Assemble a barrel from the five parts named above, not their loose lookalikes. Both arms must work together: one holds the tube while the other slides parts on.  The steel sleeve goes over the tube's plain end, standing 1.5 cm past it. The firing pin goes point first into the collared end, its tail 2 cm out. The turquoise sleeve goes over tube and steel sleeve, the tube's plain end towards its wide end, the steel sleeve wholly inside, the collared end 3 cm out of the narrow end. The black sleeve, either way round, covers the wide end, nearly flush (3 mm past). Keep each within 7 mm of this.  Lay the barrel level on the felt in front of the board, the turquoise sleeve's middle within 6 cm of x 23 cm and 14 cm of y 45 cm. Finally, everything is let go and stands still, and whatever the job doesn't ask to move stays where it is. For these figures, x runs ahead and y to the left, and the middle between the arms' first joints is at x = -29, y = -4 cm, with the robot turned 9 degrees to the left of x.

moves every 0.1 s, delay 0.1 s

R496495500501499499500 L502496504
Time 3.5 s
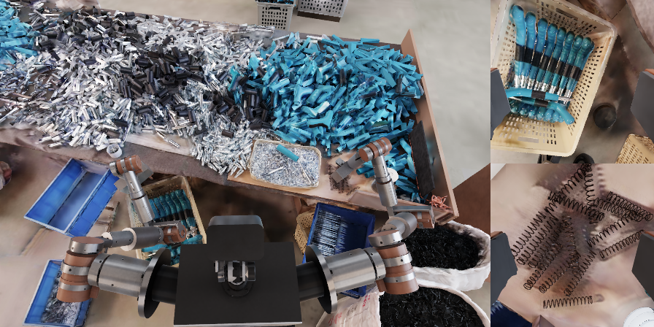C560 R612787404503596527579481558072e649765343 L383800399502596528575480563072e413780333

R492489500503498498500 L502492507500498501500
R483477501505497495500 L506484515499496502500
R476468501507495493500e495477528 L509477522499495502500e496487523
R466462503510493492500e491471534 L515476531500494502500e496484526
R462460502511492490500 L518478537499493503500
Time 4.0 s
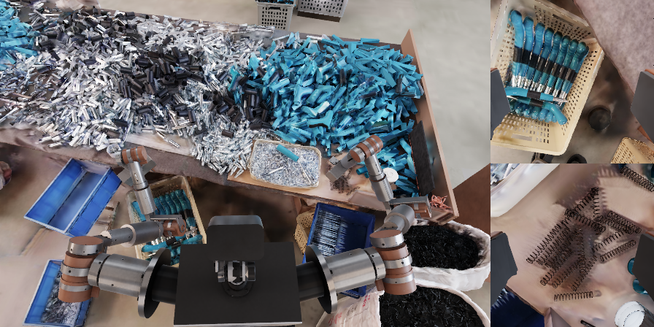C560 R601775403510593536572469562072e644758352 L388792409497597526571484568072e414774341

R454469504513490489466 L523485542499493503500
R450477506514490488466e480452539 L526491544499494503500
R449487506514489486486 L528497544498494502500e496479524
R440496507515488487500 L528499546499494502500e492477526
R438500506514488487500e442492522 L525499546499494504500
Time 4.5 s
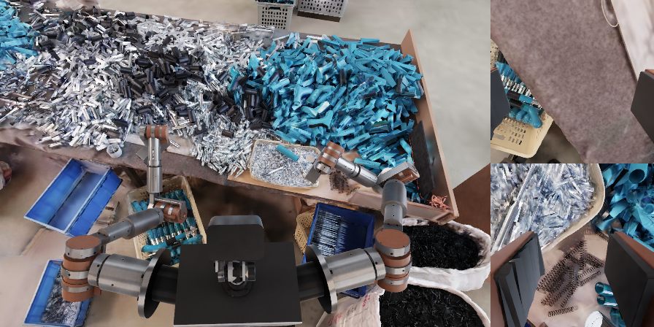C560 R574767405521578560550439562038e628742369 L402788433490597522563489577072e415761354

R438500505514488487500e443486519 L528498545499494503500
R439499506515488486500 L524498539499495502500
R438501505514488486500 L520498534499495502500e494464525
R439501505513489487500 L513497523499496501500e490474519
R438500505514489487500 L506496515
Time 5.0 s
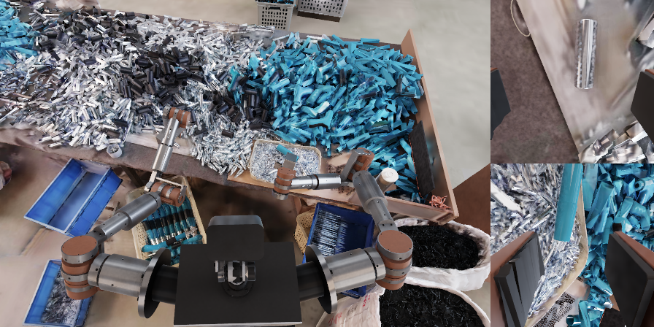C560 R543768408524554581519416550038e598740374 L414789452484597518556494582072e415747366

R438501504514488486500 L502498507
R438501504514488486500 L500498502
R438500504514488487500 L499498501
R439500503514488487500 Le491502503
R438501503514489487500 Le489502503
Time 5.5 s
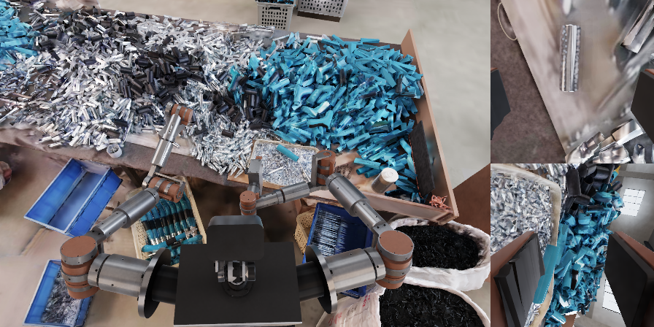C560 R514769411516528595490405530038e574739370 L415788454484597519556493582072e413743368

R438501503514489487500 L497499501
R445501502512490488500
R453501501510491490500e474513478
R467500500507494493500e485515482
R480502499504497496500 Le492501502
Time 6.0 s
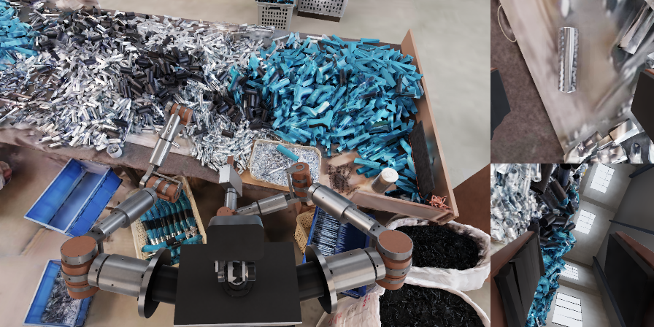C560 R486770413502503600465406504038e556741360 L415788454484597519556493582072e411743369

R490500499502498499500 Le492501502
R497499499
hold
hold
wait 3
L502505499498500498464
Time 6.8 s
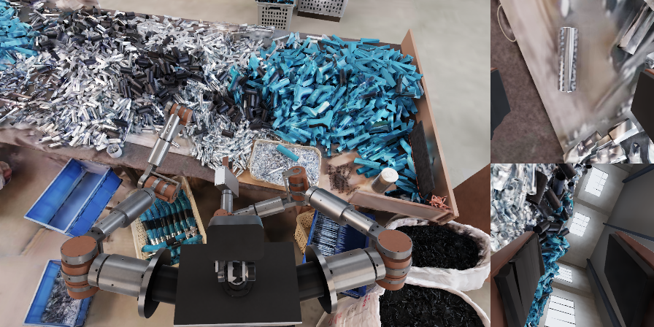C560 R482770413499501600464407501038e553743357 L415788454484597519556493582072e408743370

L503510497496501495464
L505518495493502490484
L506525494490503486500
L504523496493502490500
L502519499496501495500
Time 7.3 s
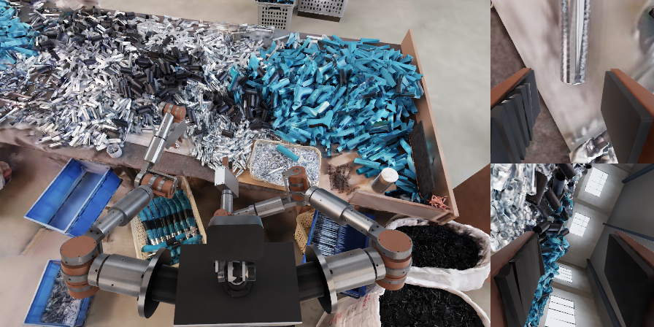C560 R482770413499501600464407501038e553743357 L417798451501600508557493582036e406741371

L501513500e491499503
L500507500e492501501
L498504501
L500501500
hold
